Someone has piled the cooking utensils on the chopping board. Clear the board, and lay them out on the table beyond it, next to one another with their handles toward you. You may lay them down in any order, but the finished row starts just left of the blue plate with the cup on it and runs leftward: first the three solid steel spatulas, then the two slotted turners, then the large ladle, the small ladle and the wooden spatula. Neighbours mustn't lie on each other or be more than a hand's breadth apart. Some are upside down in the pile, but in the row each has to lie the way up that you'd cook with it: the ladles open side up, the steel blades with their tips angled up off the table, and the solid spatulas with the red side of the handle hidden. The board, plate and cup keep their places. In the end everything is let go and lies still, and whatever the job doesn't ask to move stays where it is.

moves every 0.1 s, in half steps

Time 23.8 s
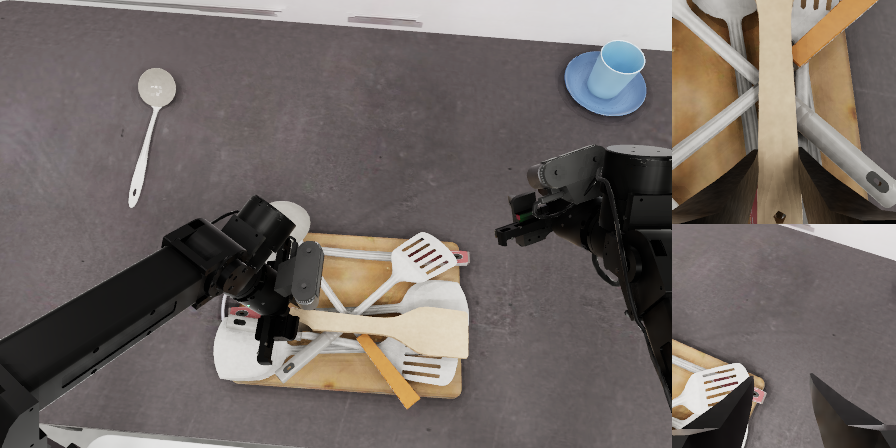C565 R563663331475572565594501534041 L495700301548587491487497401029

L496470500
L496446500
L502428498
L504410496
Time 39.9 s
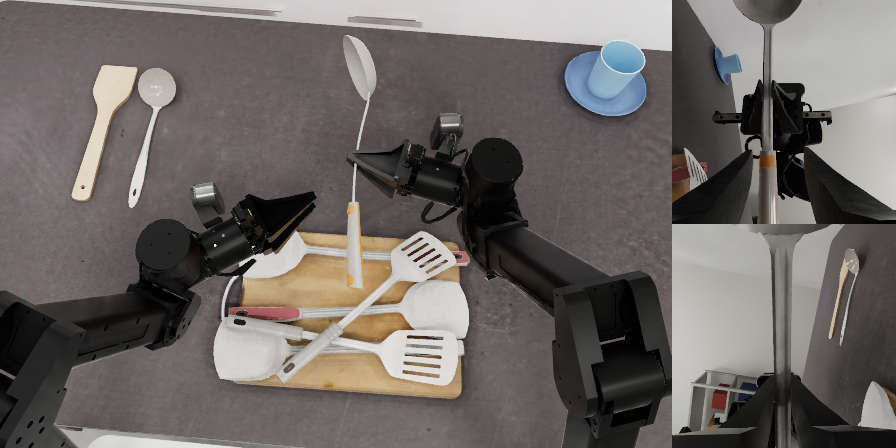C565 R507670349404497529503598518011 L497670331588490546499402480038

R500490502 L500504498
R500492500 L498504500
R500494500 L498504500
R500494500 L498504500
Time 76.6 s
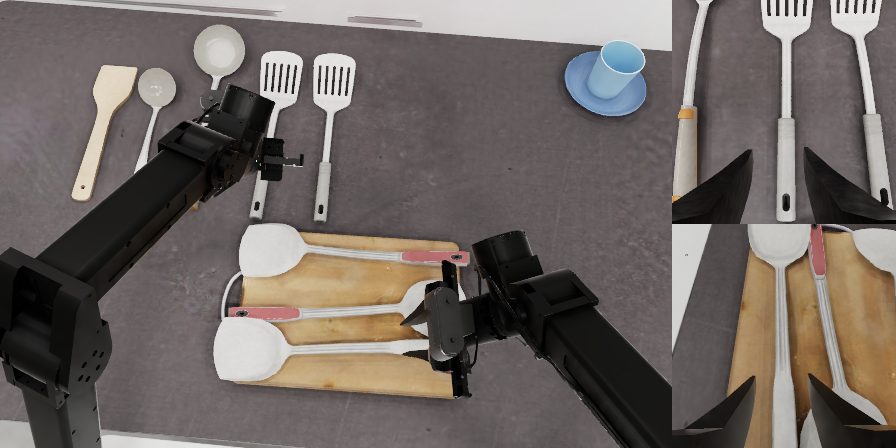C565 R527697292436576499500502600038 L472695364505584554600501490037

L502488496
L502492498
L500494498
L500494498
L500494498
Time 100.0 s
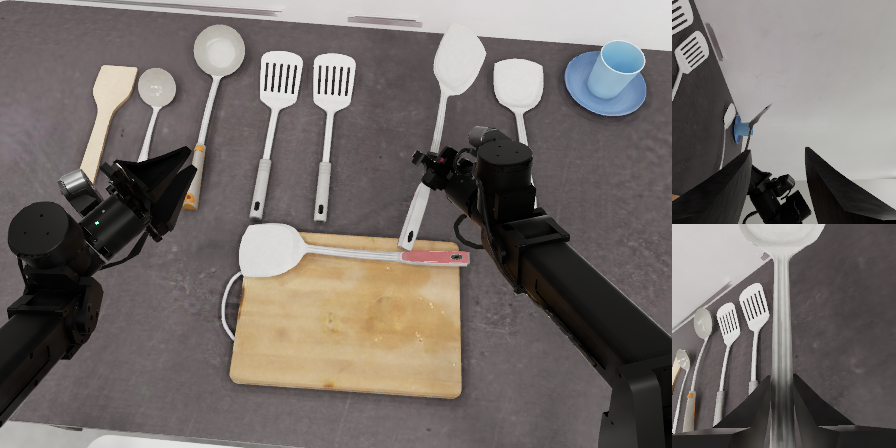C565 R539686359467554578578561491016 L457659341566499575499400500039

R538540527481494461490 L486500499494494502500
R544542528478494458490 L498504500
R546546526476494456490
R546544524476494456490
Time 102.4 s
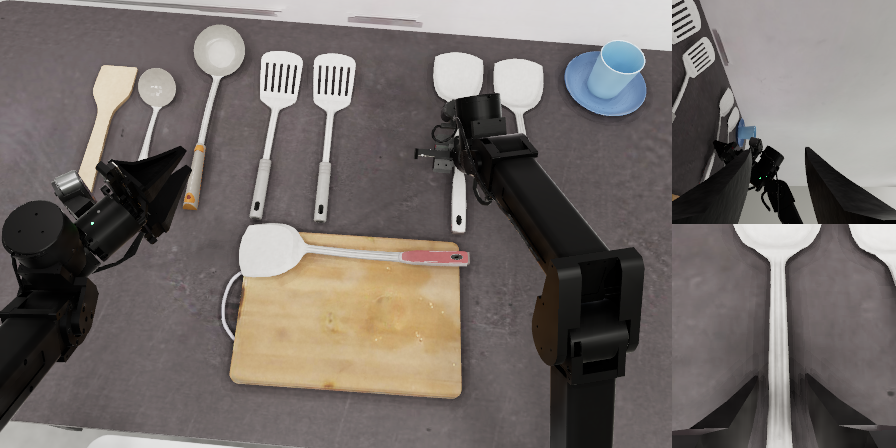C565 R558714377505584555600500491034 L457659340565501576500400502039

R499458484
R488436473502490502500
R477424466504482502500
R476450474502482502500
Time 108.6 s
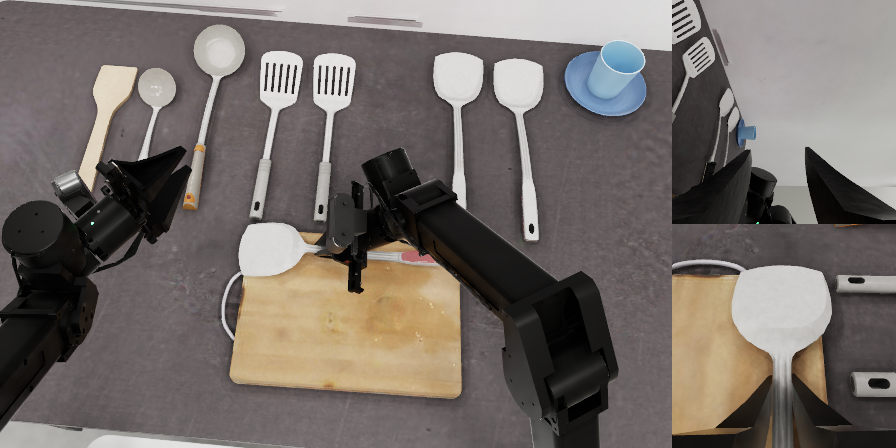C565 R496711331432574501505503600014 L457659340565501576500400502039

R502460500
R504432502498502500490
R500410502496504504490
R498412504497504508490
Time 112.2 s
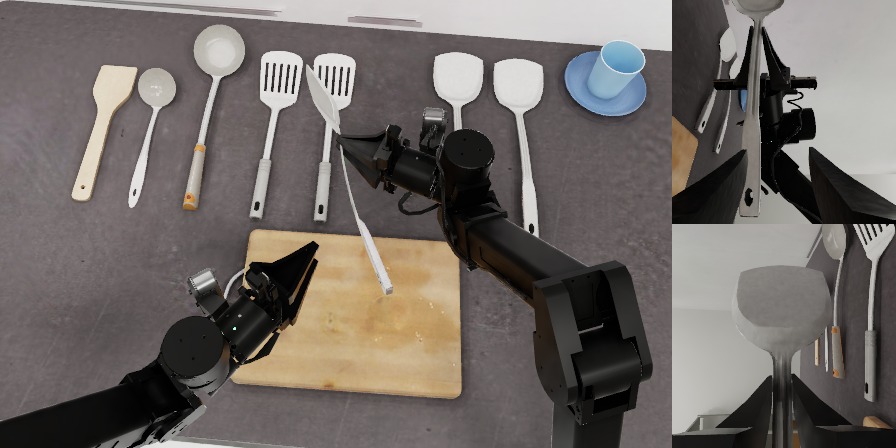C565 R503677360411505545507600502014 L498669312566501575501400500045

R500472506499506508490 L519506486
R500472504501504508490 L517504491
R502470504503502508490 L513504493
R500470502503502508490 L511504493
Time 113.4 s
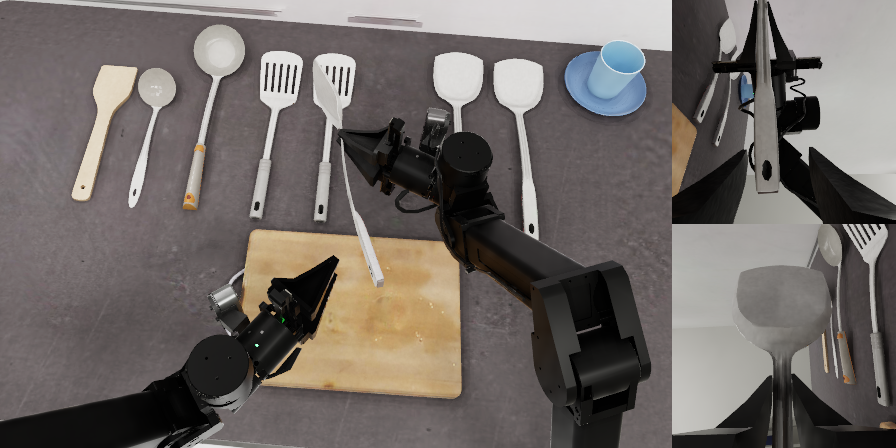C565 R504676362414503550501600495014 L504670308565500576501400500045

R500476498506498501490
R500484498
R500492498
hold
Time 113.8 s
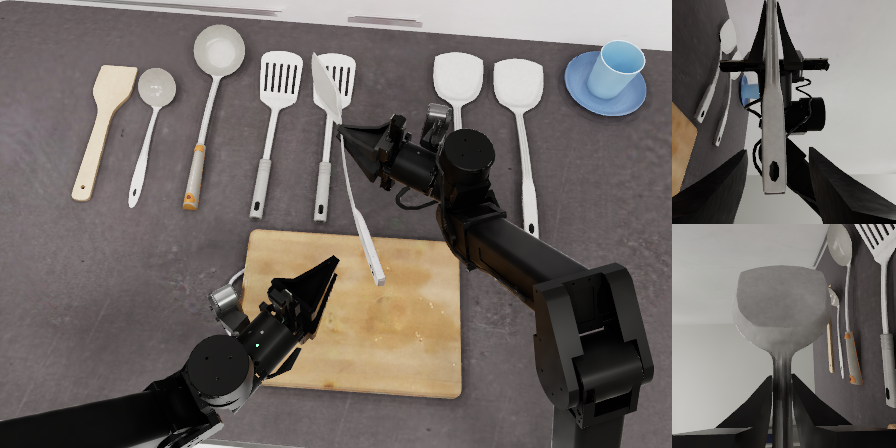C565 R504673362413501550500600497014 L504670308565501576501400500045

hold
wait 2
L511504517498502500500
L523506534496504500500
L534506543496504498500
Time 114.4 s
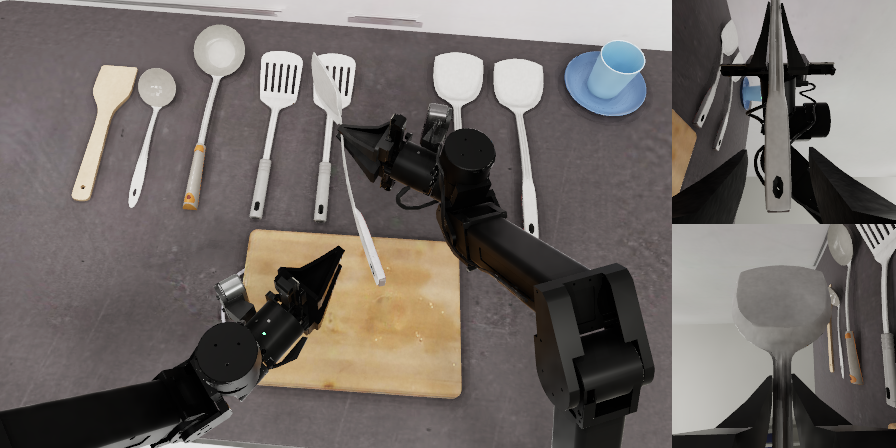C565 R504673362413502550500600497014 L506671313565502576501400502045

L538506543496506498500
L535504539
L533500535
L520500520
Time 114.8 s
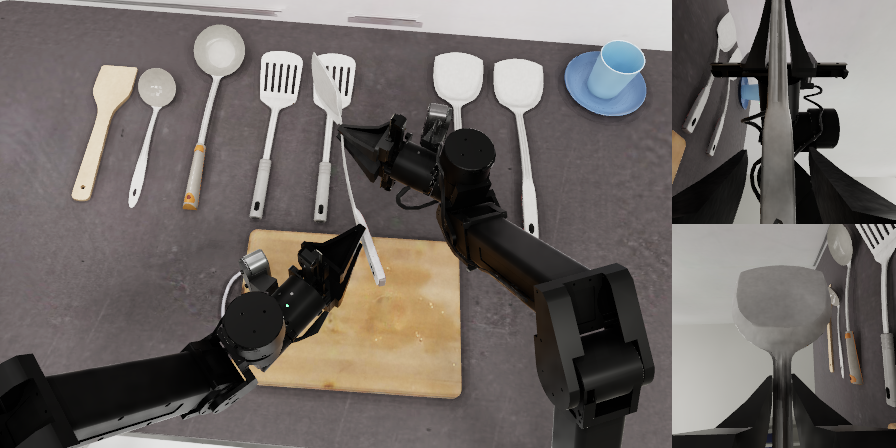C565 R504673362413502550500600497014 L513671320566502575500400503045

L507502507
L500502502500500500460
L500502502500500500460
L502502500500500500469
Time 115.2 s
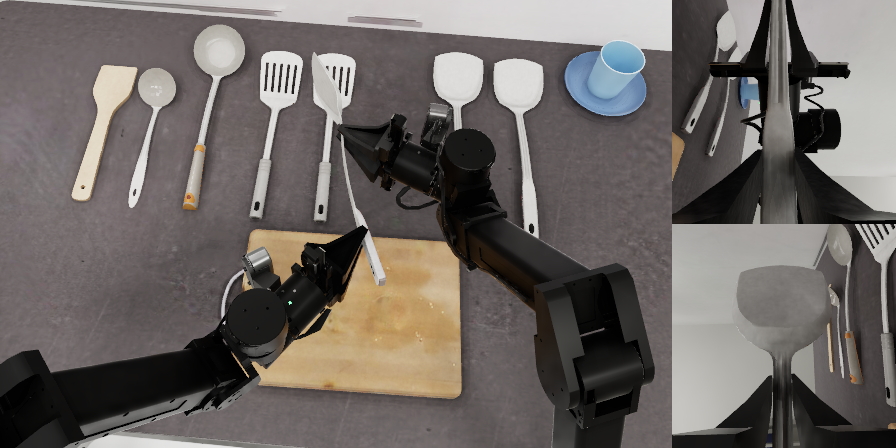C565 R504673362413502550500600497014 L513671320567502575500400503024

L502502500500500500477
L502500500500500500477
L500500500500500500477
R500500500502500500523
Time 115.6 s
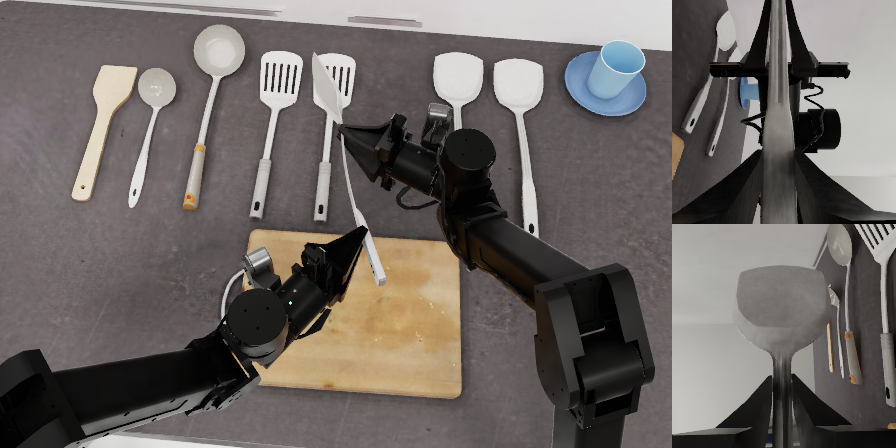C565 R504673362413502550500600497016 L513672320567502575500400503024

R500500500502500500523
R500500500500500500518
R500504500 L500492500
R500506500 L500492500
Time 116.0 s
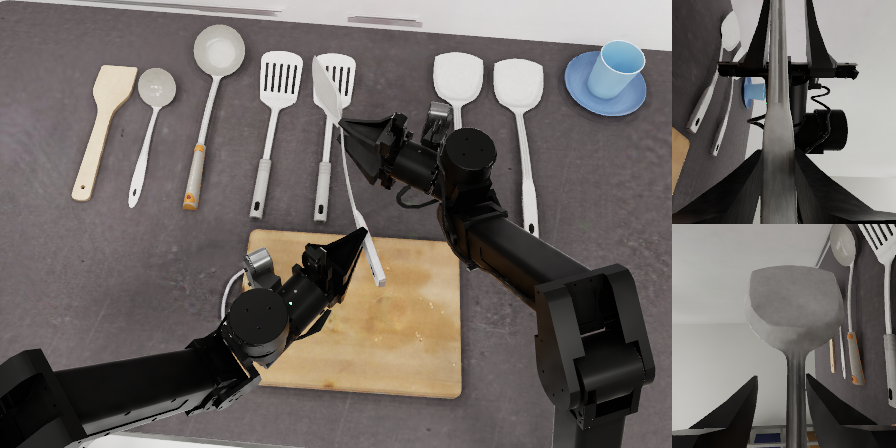C565 R504672362413501550500600498035 L513673320567503575501400504024

R500506500 L500492500
R500506500 L500494500
R519504488 L500496500
R540504477
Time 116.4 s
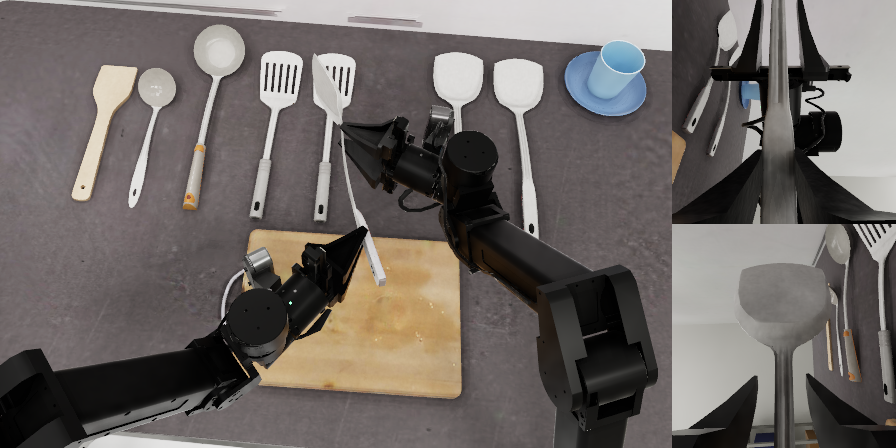C565 R506674360413502549500600496035 L513672320567502575500400503024

R557496465503502494500 L502504504501502508490
R561488457507504487500 L505508510499502514490
R547488460507502485500 L505510514499502516490
R540492455506504475500 L508516519500504524490
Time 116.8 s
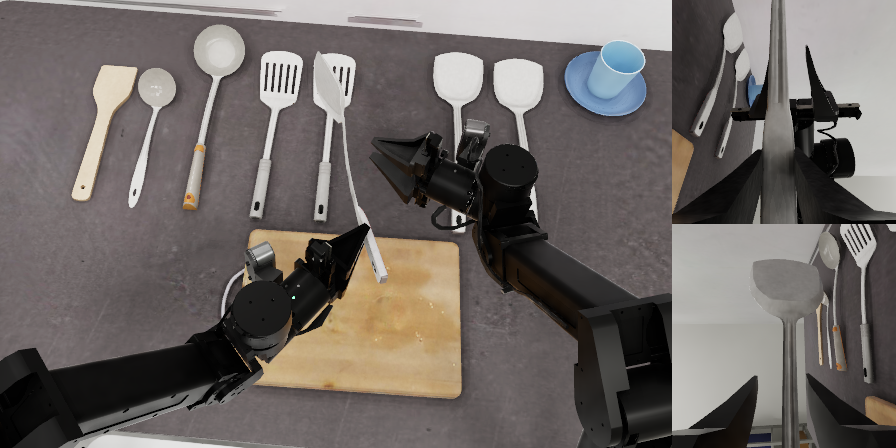C565 R516672352415507551507600498035 L514673322567507574507400503024

R542496446505506465500 L510522527501504534490
R527496464504504474500 L508520519500502528490
R531500465504506470500 L508526521499504532490
R540504453503508464500 L510530529499504538490
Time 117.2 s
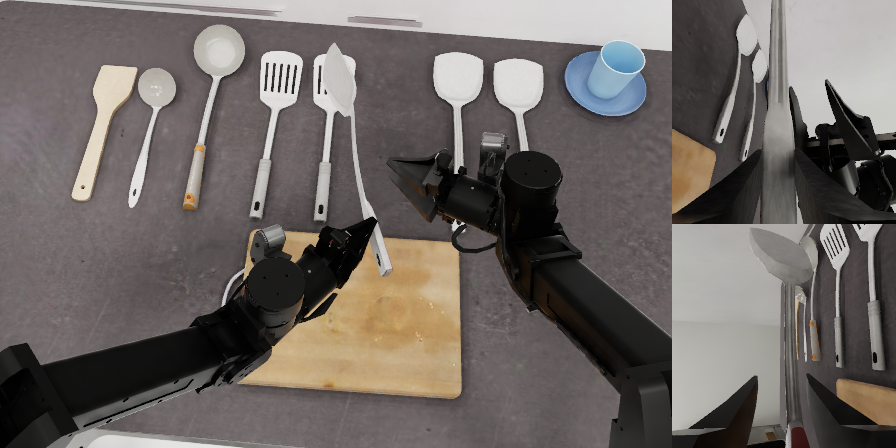C565 R522670343418522553525597500035 L516675326567519572524403503024

R533496465504506474500 L506524524498502530490
R533498465506506471506 L506528522499504532490
R540504455503508464506 L508530529499504538490
R548492444506510455505 L509532535500506546490
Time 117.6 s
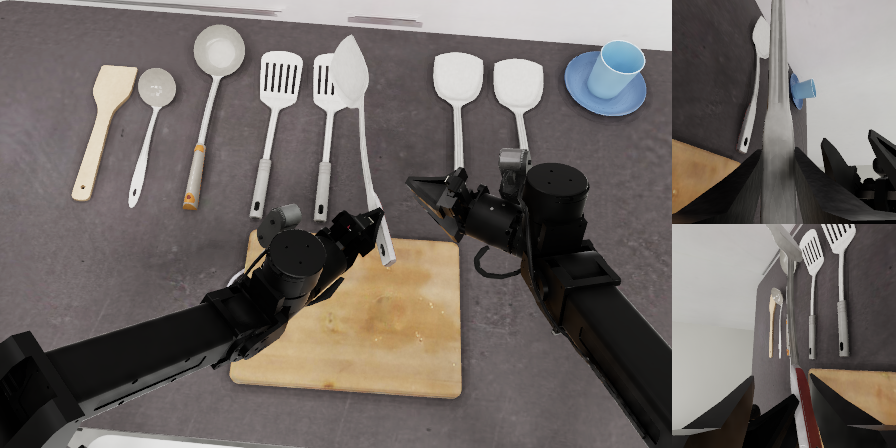C565 R529668335426535557543590501041 L518679331564532570543410502024

R550492446506510453500 L509536535498506548490
R548500450504510453500 L507540536498504548490
R546500452504508453500 L507540536498504548490
R545496456504508455500 L505538536500504550490
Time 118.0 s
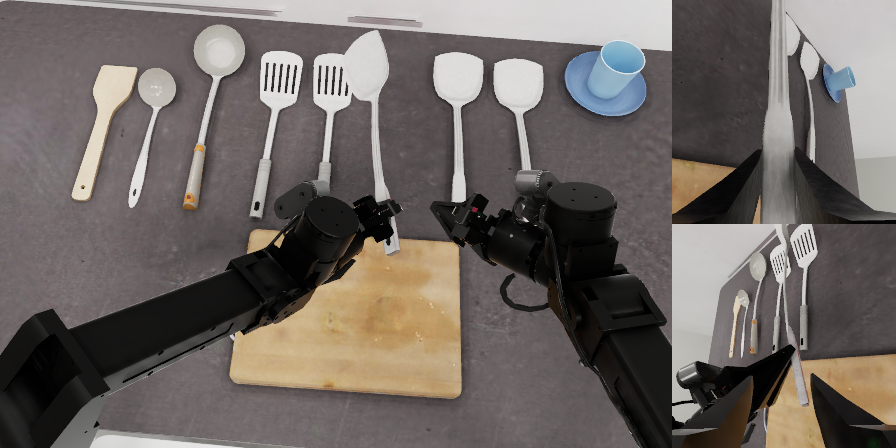C565 R537666325441551563566575501042 L522684337556549567566425500024

R545492458504508455500 L503536536500504550490
R543492462504510453500 L501536536500502550490
R541492464504510453500 L499538536500502550490
R542492470504510453500 L499538536500502550490
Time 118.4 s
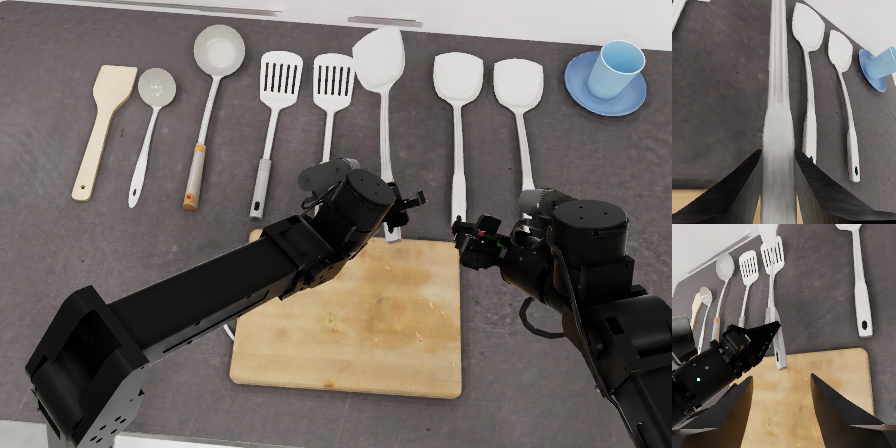C565 R544664318460563567584554500042 L524689344542563566584446497024

R542492472504510455500 L501536534498504550490
R540490477504510455500 L501536534498504550490
R540488477504510455500 L499536534498504550490
R540486479506510453500 L497536532498502550490
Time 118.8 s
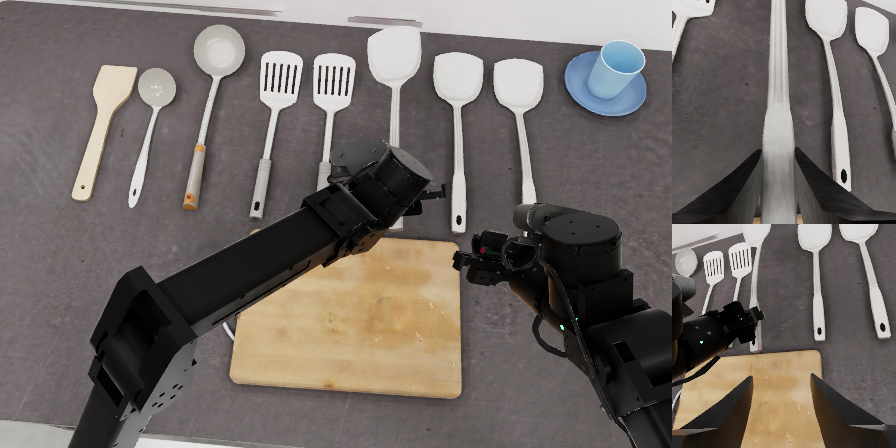C565 R550661314481569570595530497042 L527694351527572564595471493024

R540486479506510453500 L497538532498502552490
R542486478504510455500 L495550535500502550490
R542484478504510455500 L491566535500502546490
R529490486504508470500 L488576527499500532490
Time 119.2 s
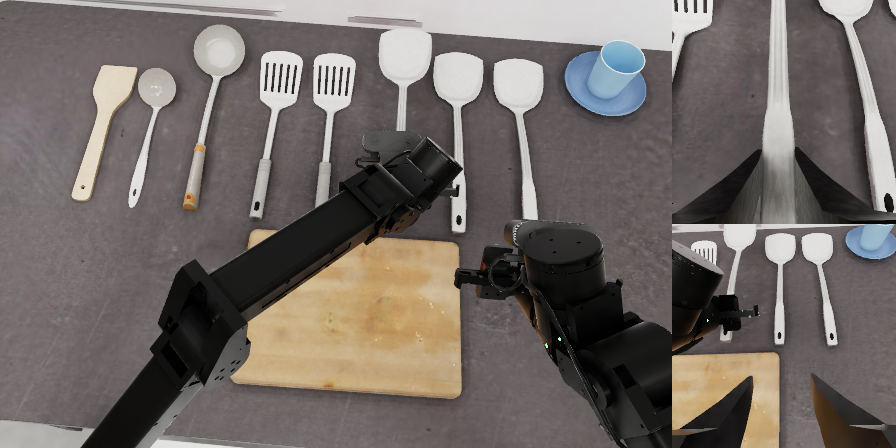C565 R556659310502569573600504493042 L529703358511577563599495489024

R516494495503504486500 L486578521497498518490
R508496499 L486560519501496508490
R506496500 L488544521502496504490
R506496500 L491526513502496504490
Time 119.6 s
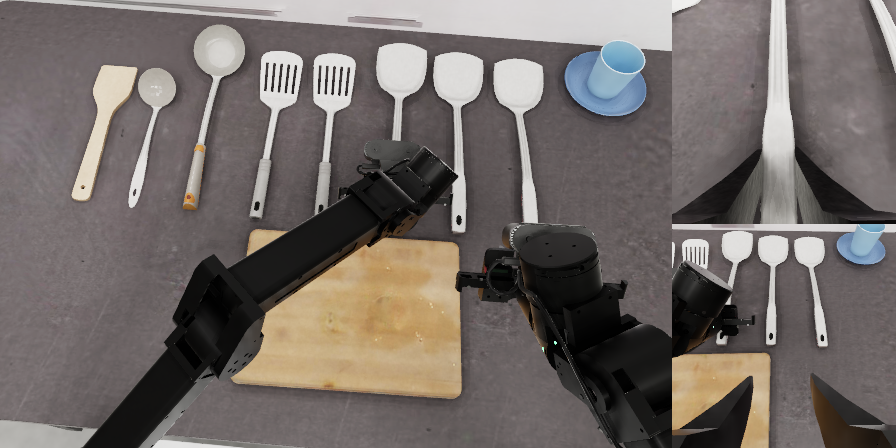C565 R557659310505568573600501493042 L529712361508577563599499489024

R504498500 L490516505500496504490
R504498500 L490512503500496506518
L490512503500496506518
L490512501500496506515
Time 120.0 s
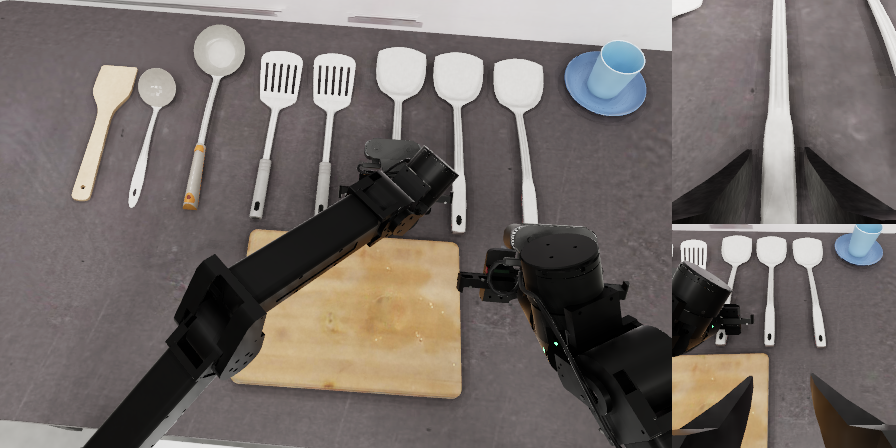C565 R558659310506568573600500492042 L529712362508576564599499490039

L490516497499498506500
L492516497
L494512497
L496508496
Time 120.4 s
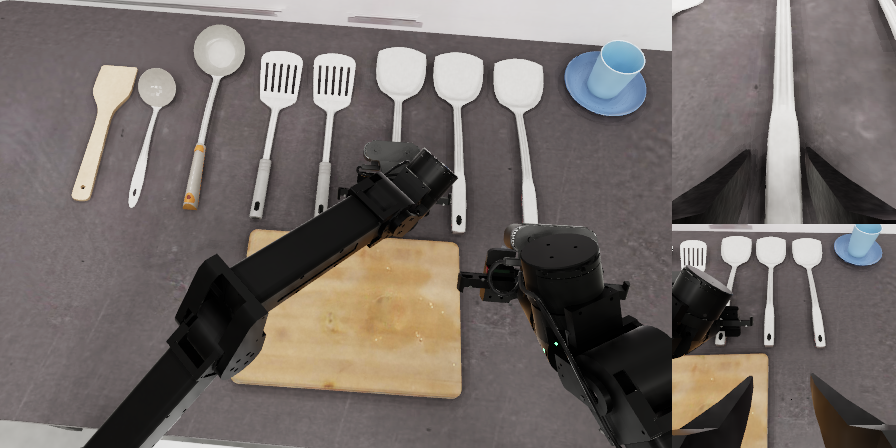C565 R558659310506568573600500492042 L528713361506577564600501490040

L495480490
L497454482
L478434480
L464424481
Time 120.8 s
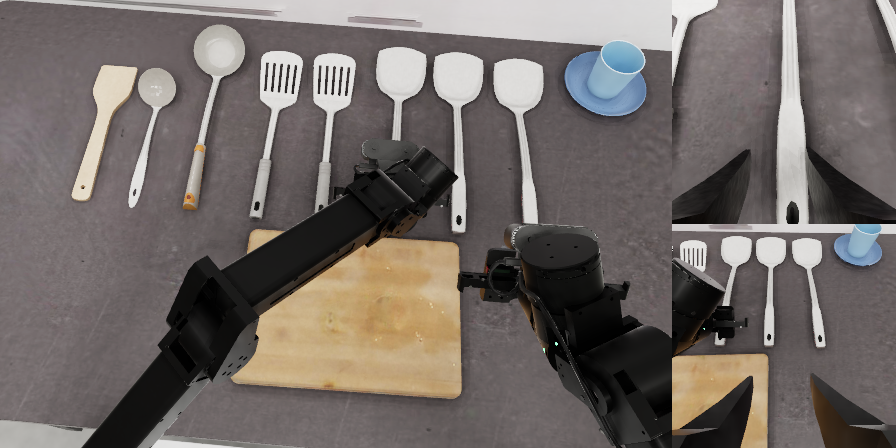C565 R558659310506568573600500492042 L526709358504578563599503490040

L458430483
L445450491504498496500
L435462493506500496500
L432464498506500496500
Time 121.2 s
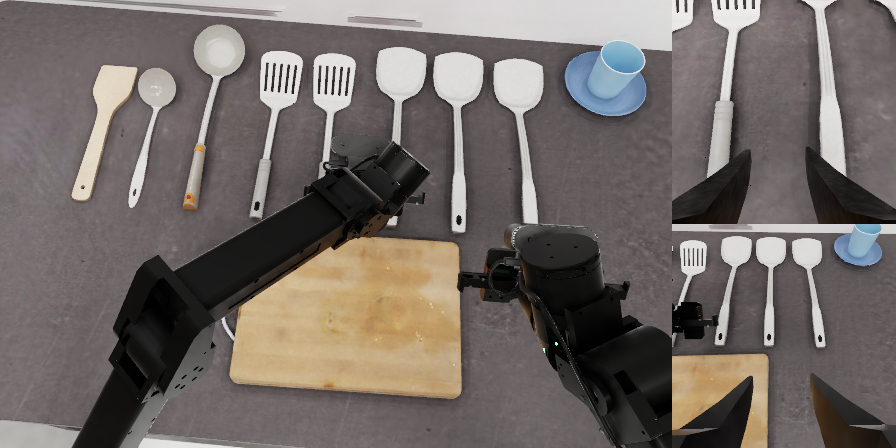C565 R558659310506568573600500492042 L513699355503577564600503491040

L456468502506502496500
L456468500506502496500
L445470494504504496500
L433462495504502496500
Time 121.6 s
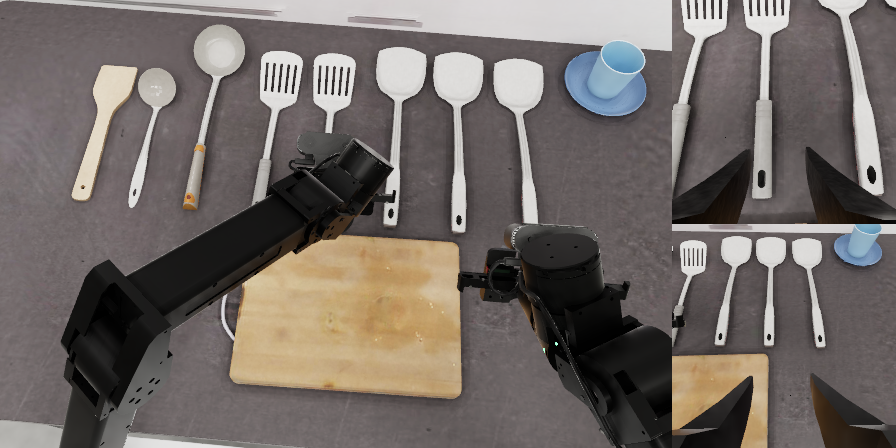C565 R558659310506568573600500492042 L502695354504576565600502491040

L452466502506502496500
L453470496506502496500
L445472492504504496500
L433462493504502496500
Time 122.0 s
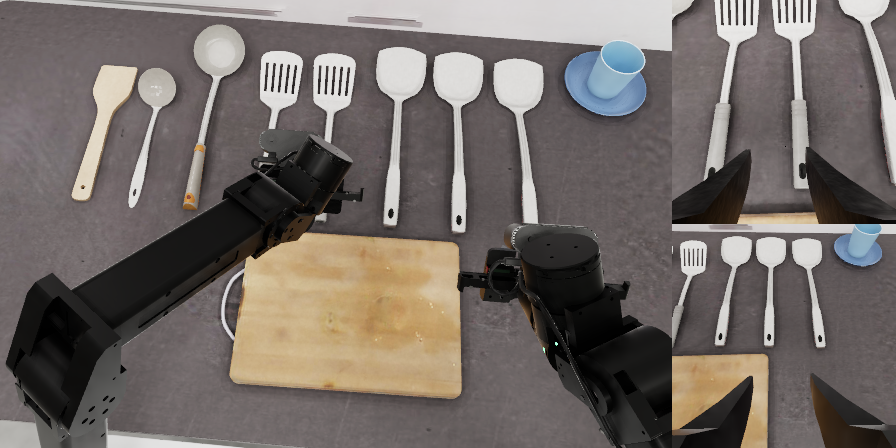C565 R558659310506568573600500492042 L493692352504575566600502491040

L452466500506502496500
L455470496504502496500
L445472492504504498500
L431464494506502498500
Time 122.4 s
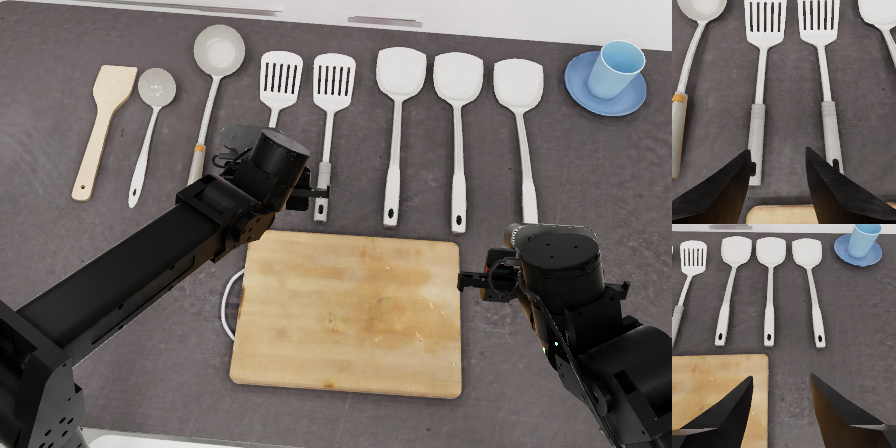C565 R558659310506568573600500492042 L480687351504574567600502492040

L452468498506502496500
L455470496504504496500
L445470492504504496500
L431464494506502498500
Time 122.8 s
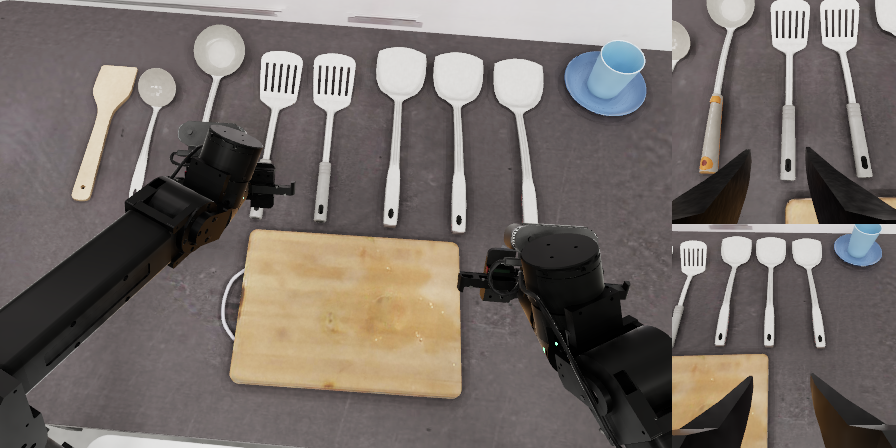C565 R558659310506568573600500492042 L470683350505573568600501492040

L453470496506504498500
L455472496506504498500
L445470492504504498500
L431464492506504498500
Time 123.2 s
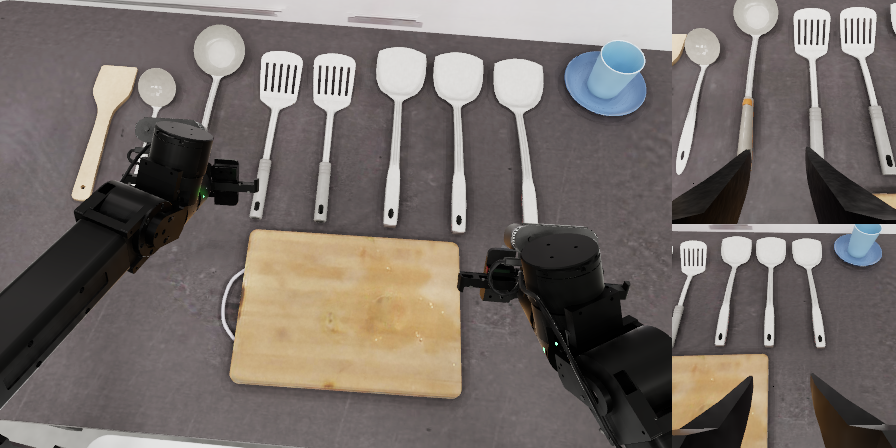C565 R558659310506568573600500492042 L457678349504572570600501493040

L453472492504504498500
L455472492504506498500
L447466490504504498500
L435460491506502498500
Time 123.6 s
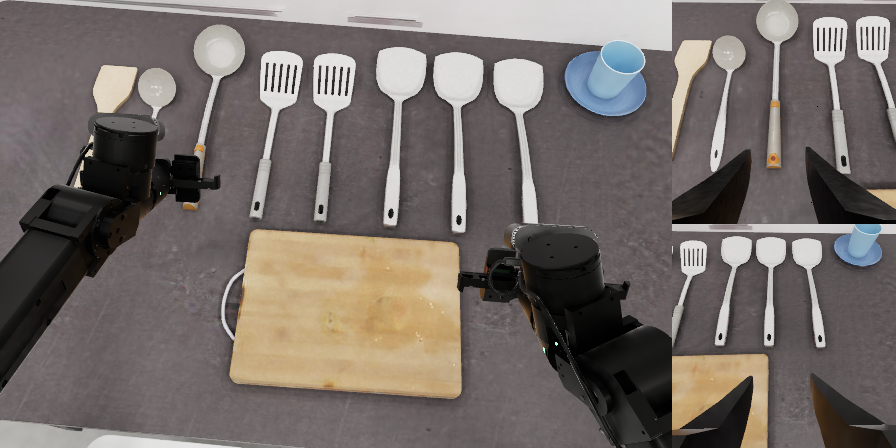C565 R558659310506568573600500492042 L446673348505570571600501493040

L457468492504504498500
L469468493504506498500
L475466494504506498500
L478458496506504498500
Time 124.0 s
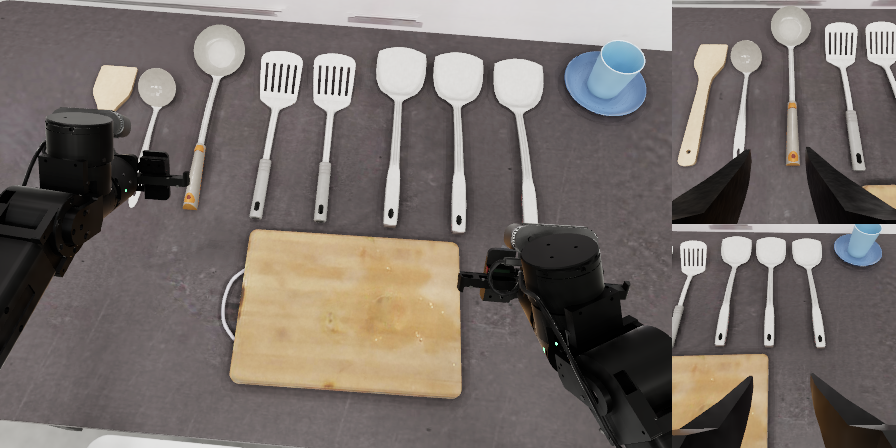C565 R558659310506568573600500492042 L439670347505570571600500492040

L484462495506504498500
L488468495
L490472497
L492474499
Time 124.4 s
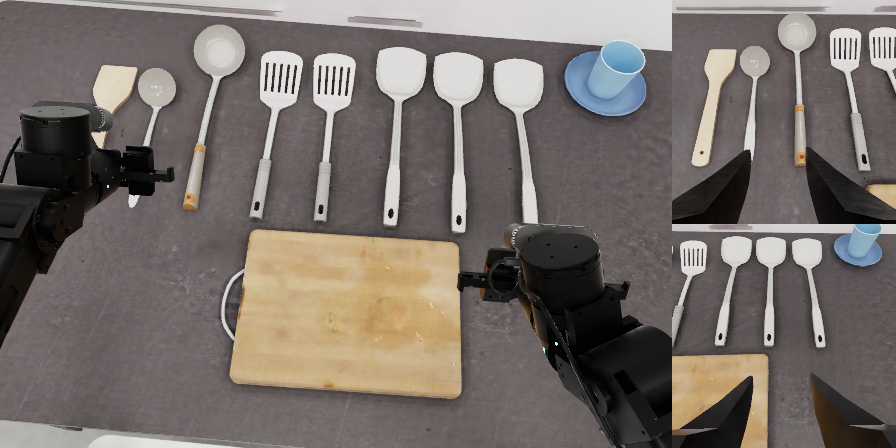C565 R558659310506568573600500492042 L435666347505570571600501492040

L492474499
L492474497
L492474497506502498500
L496476498506504498500
